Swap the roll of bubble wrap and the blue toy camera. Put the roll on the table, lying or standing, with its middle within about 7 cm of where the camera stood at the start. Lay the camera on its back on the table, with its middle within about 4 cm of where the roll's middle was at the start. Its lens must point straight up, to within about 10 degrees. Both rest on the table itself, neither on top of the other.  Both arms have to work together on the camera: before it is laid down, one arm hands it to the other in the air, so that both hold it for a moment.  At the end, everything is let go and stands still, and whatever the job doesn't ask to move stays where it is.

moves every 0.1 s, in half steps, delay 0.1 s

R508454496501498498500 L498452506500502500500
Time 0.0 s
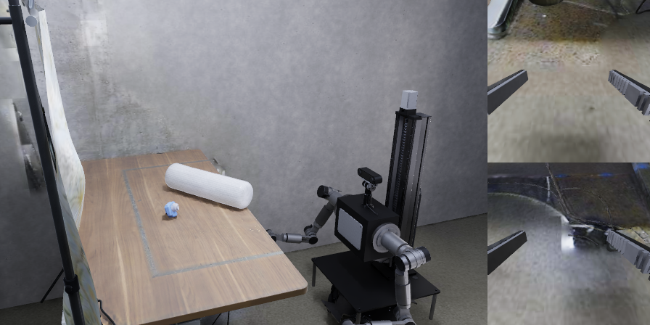C520 R487882800431568476468501595092e606841844 L567898619431569477466498594093e689844655 E500502

R515404488503494499500 L496400507499504497500
R513384486503492499500 L493382508499506497500
R515386488503492499500 L493384508498508499500
R515384488503494499500 L493384508498506499500
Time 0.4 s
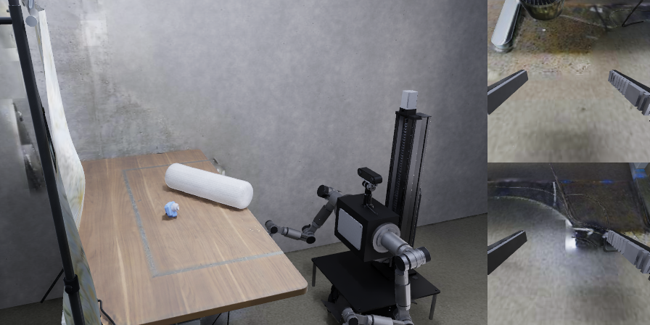C520 R491865798434571475465500594092e601839843 L566880621432570480469498595093e685843651 E500502

R515386486503494499500 L493382508499506497500
R515386486501494498500 L492382510499506497500
R515386488501492498500 L493382508498506499500
R515384488503492499500 L493380508498506499500
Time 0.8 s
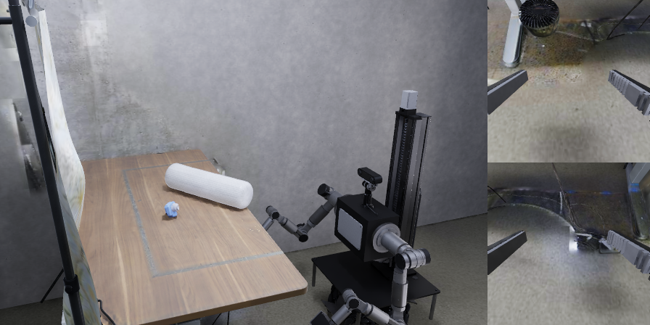C520 R495842796437573473461500592092e589834840 L565856624432571483474498596093e673841645 E500502

R515384486503494499500 L493380508498506499500
R515384486503494499500 L491380508500506500500
R515384488503492499500 L493380508500506500500
R515384488503492499500 L492378510500506500500
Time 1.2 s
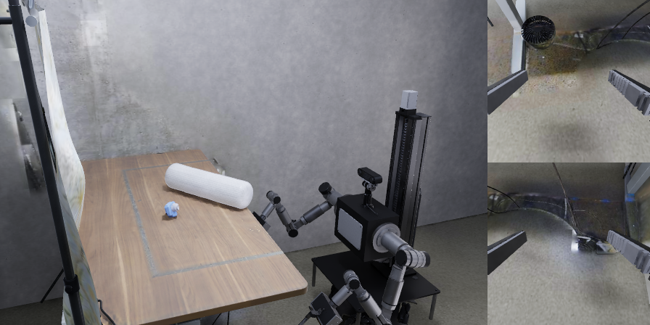C520 R499819795440575472457500591092e572821834 L563832627433573486479499598093e654832638 E500502

R517384487503494499500 L492378510498504499500
R515384486503494499500 L492378510498504499500
R513384486503492499500 L492380510500506500500
R513386487501492503500 L492378510500506500500
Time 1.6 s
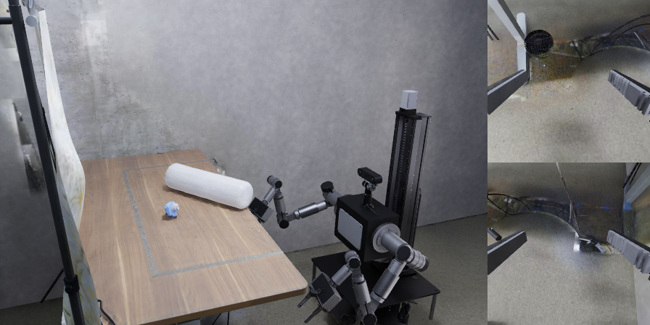C520 R503796792444577470453500588092e559803827 L562807629433574489484500599093e634816634 E500502

R507430492502496501500 L496428505
R511436487494498504500e521448427 L496424505499502502500
R504444493501496498500e515448450 L499448502
R505458491497498503500 L496424505500504500500
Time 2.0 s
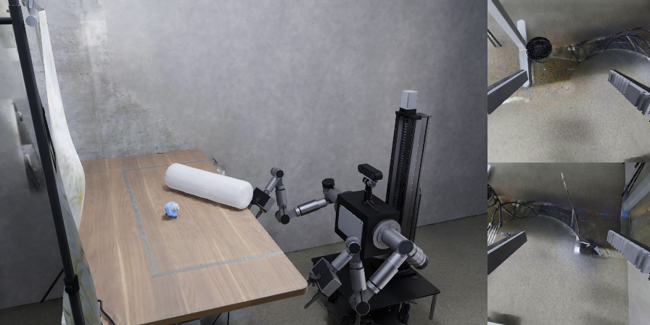C520 R505781790444576468450499587092e558790813 L561791631433574491487500599093e626801634 E500502

R501474496498498506500 L501448504
R499488497 L497472501
R498494499
R500494500
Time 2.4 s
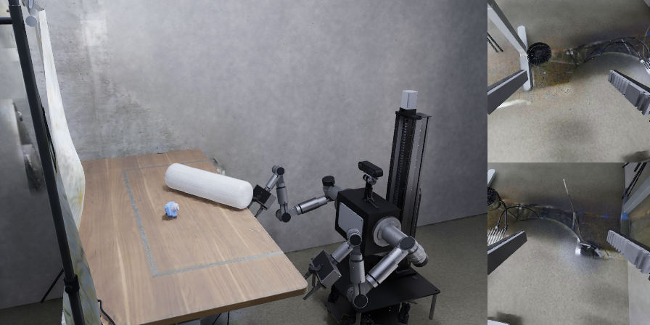C520 R505777789443575467450500586092e559787811 L561783632433574492488501599093e622793633 E500502

R498494499
R498496499
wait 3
E500717
E500717
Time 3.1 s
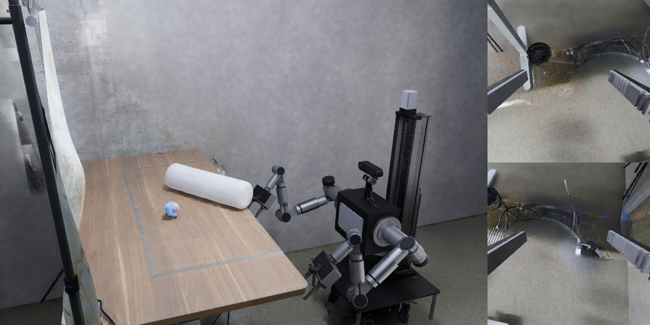C520 R505777789443575467449500586092e559786811 L561783632433574492488501599093e622793633 E500508

E500675
E500605
E500533
hold
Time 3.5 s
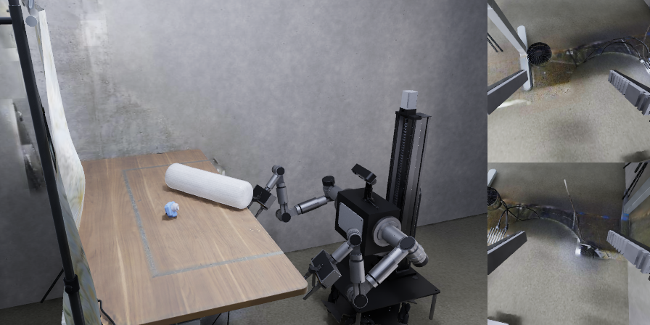C520 R505777789443575467449500586092e559786811 L561783632433574492488500599093e622792634 E500545

hold
R502460494497498508500 L499454504
R502456494499498502500 L499454504
R501474498505498493500 L497474501
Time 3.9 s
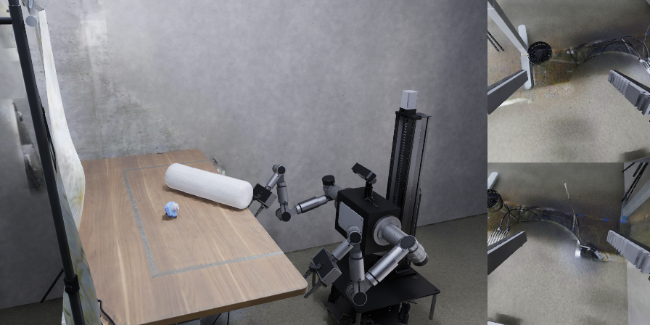C520 R505773789442574466449499586092e559784811 L561779632433574492488501599093e622789634 E500546

R503452492499498502500 L498452506501504498500
R503452492500498500500 L498452506
R501474498505498493500 L499474502
R502452494499498502500 L498452506501502498500
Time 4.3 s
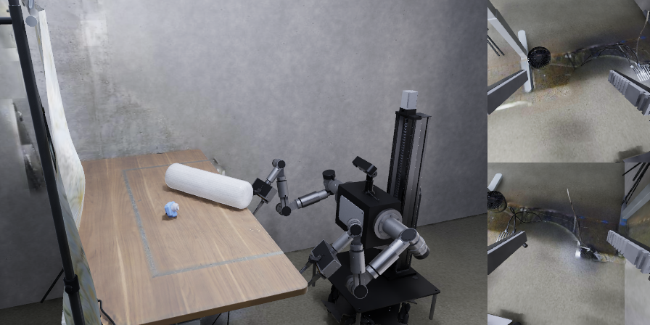C520 R506766787443575466447499585092e559775810 L560771633433574493489500599093e622780634 E500546

R503452492500498500500 L498452506
R501474498505498493500 L497474503e515474488
R504454495499496502500 L499452504499504497500e500448487
R504452495500498500500 L499452504
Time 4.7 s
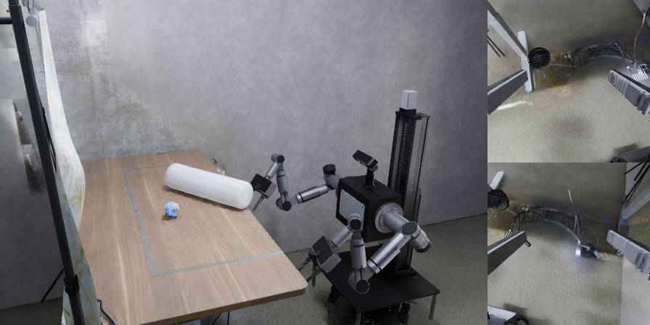C520 R506759787445576466446499584092e559767810 L560764633434575494491500600093e623774633 E500546

R501472498503500492500 L497474503
R503454492499498502500 L498452506501502498500
R503454492500498500500 L499452504
R501474496505498493500 L499474502
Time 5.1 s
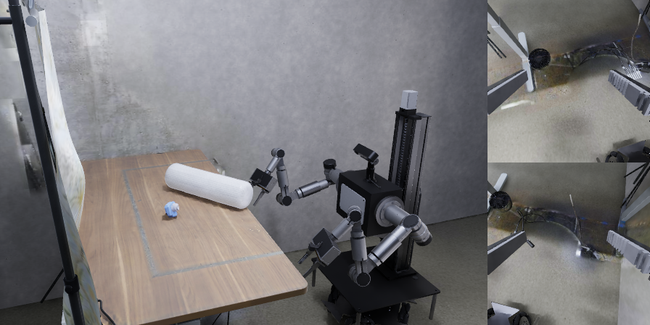C520 R506750785446576465445499583092e559759810 L560755634435575495492500600093e623764633 E500546

R502452494499496502500 L498452506500502500500
R502452494500498500500 L498452506
R501474498505500493500 L499476502
R503454492499498502500 L499454504501504498500
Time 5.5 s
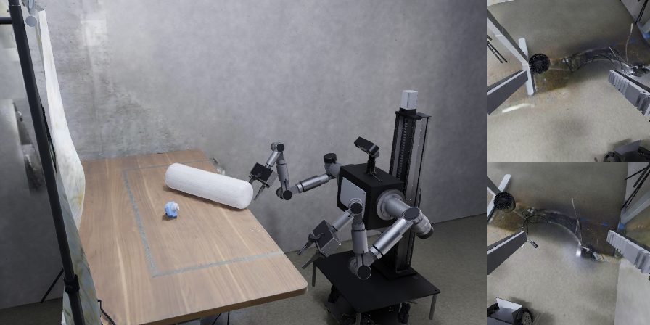C520 R507743784448578465444499583092e559750809 L559748635434575496493500600093e623756633 E500546

R503454492500498500500 L496452505
R501474498505498493500 L497474501
R504454495499498502500 L499452504499502497500
R504452495500498500500 L498452506
